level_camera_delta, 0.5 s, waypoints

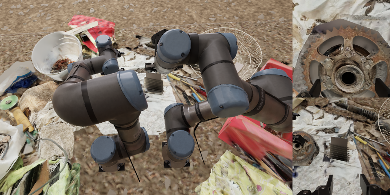R 54 558 451, -2 88 48, 100 -1 5, 47. L -216 872 635, 0 100 0, 99 0 -13, 88. Camera 984, -2 87 50, 100 2 0

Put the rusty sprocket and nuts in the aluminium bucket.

R500500500500500500453 L501512499500500500500
